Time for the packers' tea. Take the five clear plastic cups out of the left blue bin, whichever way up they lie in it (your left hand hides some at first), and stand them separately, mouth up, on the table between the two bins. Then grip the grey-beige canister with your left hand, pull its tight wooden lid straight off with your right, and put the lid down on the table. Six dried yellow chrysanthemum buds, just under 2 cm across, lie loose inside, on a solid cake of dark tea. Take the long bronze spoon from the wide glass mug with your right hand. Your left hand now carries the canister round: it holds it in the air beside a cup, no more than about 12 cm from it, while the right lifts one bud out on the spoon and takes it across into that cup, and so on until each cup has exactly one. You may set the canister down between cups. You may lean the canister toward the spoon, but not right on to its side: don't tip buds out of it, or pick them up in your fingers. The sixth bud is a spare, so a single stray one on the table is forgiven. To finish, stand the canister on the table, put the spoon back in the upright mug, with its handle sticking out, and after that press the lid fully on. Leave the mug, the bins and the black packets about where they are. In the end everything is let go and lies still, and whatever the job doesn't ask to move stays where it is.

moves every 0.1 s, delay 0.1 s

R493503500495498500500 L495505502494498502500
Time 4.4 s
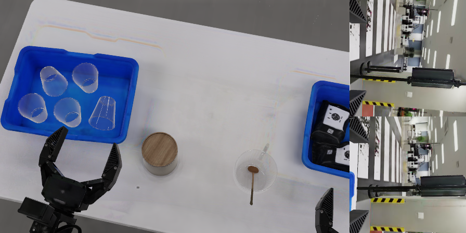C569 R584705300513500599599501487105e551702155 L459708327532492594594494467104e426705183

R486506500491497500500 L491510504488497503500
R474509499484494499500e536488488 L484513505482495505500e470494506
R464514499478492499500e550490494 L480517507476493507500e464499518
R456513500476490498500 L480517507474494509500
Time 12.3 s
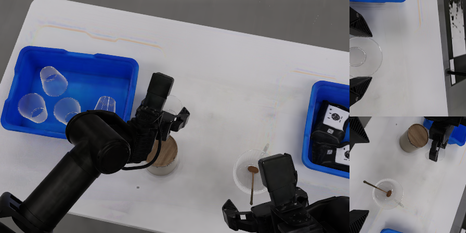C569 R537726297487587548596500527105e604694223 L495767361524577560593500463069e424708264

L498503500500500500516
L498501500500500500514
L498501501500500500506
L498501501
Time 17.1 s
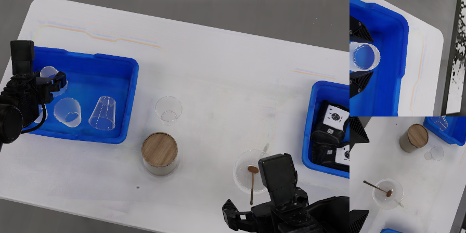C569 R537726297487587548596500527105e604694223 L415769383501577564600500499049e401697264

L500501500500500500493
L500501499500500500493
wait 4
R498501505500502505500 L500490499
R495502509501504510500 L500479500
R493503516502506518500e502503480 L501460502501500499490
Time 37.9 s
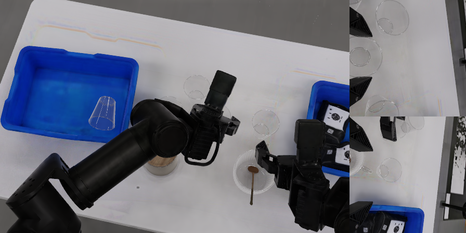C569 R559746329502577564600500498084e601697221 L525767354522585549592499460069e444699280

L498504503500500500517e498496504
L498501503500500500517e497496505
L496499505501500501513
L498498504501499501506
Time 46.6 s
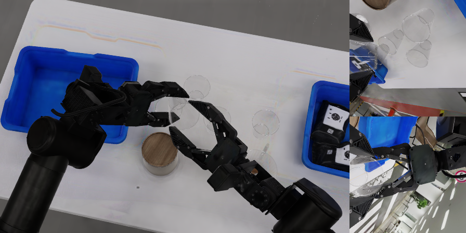C569 R500728342432512573556444561069e592701229 L502738349573564524537433565054e420711257

L500500500500500500517
L500500500500500500507
hold
hold
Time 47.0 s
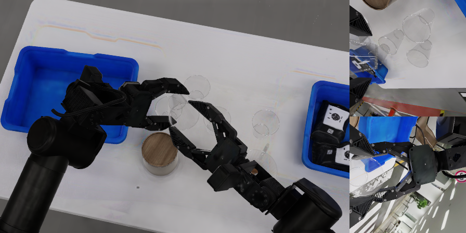C569 R499728342432512573556444561069e592701229 L502738349573564524537433565072e420711258

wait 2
L491502508
L482505516
R502493491 L479509511508502505507
R504486483 L483510499516505509507
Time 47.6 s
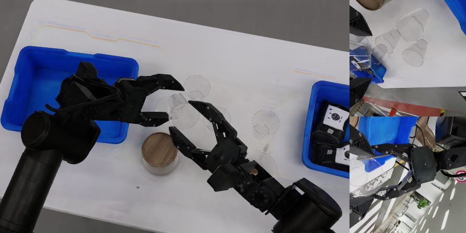C569 R499728342432512573556444561069e593701228 L498739352573564525538432563072e418709259

R514492490494507502500 L490510486520508511512
R522501501488514504500 L492510482522509512509
R526511513484518506500 L494509479522510512513
R529516521483521507500 L493509479522510511509
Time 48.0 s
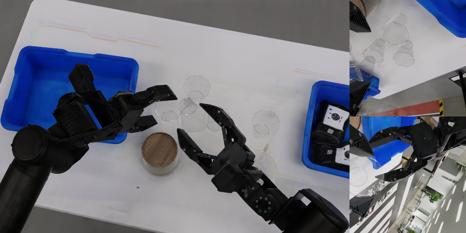C569 R506727341442519579566454559069e596700224 L493742349564567537556426536084e411709253

R530519526482523507500 L494509479522510511512
R529518526482523507500 L493511479521509512509
R529517526482523507500 L494511479522509512510
R530517527481523508500e463513521 L494513478522510511507
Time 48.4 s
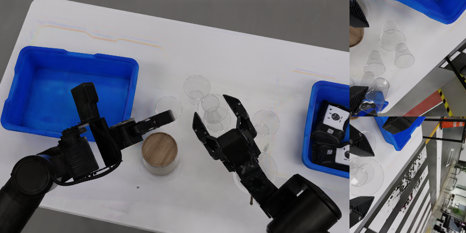C569 R519736351468538587586474543069e588704227 L490746342558564551572431504097e403708243

R531516528482523508500e458510527 L495515477521510511506
R531517529482524508500 L494516478521509512500
R532519528481524508500 L495517477521509511500
R531517528481524508490 L495519477521510511500
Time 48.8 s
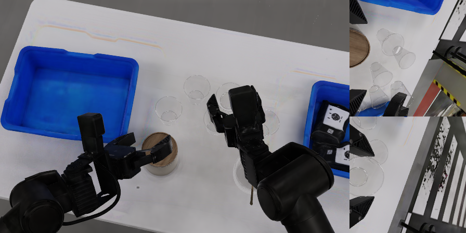C569 R531745361492560579598491517069e572707238 L488751335554555563582450474103e396705233

R527521525484521507504 L494522477521510512500
R521525522486518506500e485472540 L494522478521509511500
R513529512492510503500e500480523 L493524477520509511500
R508526506498503500490 L492525477520509512500
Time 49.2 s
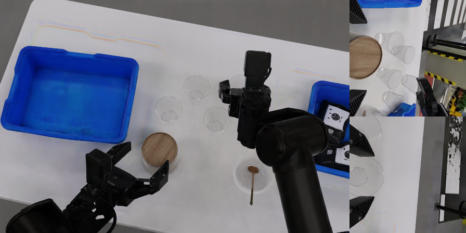C569 R540755371506576565600500490069e560700252 L486756328555542572583477450103e393703225

R502519498 L493521483516506510500e503502486
R501508498499500500504 L494518487510504507500e504503489
Re508496502 L497509493505502503500
Re508497502 L497506497
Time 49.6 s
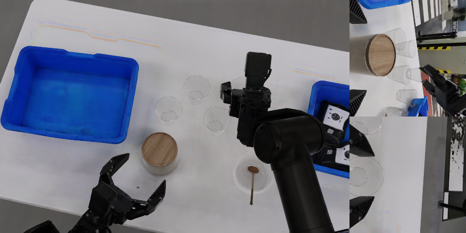C569 R540760371507577563599500489069e561698254 L484762322556534575580499440103e393703221

R504500500 L499502499
R502500500 L499502499
L500502499
L500502499
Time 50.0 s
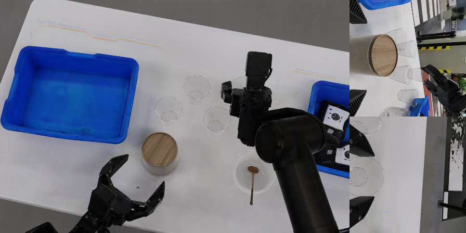C569 R541760371507577564599500489069e562698255 L484763322556534576580500440103e393703220

hold
hold
hold
hold
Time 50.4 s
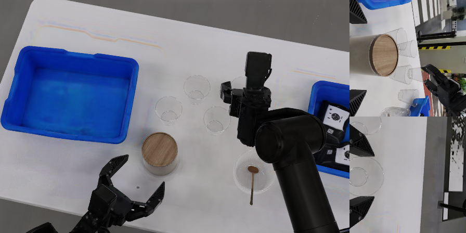C569 R541760371507577564599500489069e562698255 L484763322556534575580500440103e394703221

hold
R501508500 L503505505
R500516500 L507510510
R500520498 L513518519
R498520498 L516524525
R498515499e505496503 L517523526
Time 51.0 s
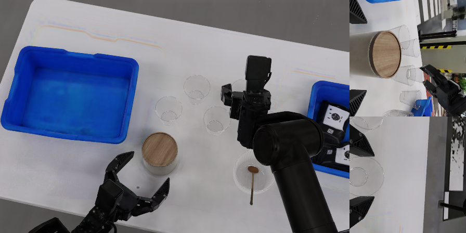C569 R542766372507577564599500489069e562698255 L488769326557534575580500440103e399707223

R498510499e507495503 L515518525
R501506498499499498516 L511511519
R501505497499500499516 L507507513
R501504497499500500513 L503503506500500500460
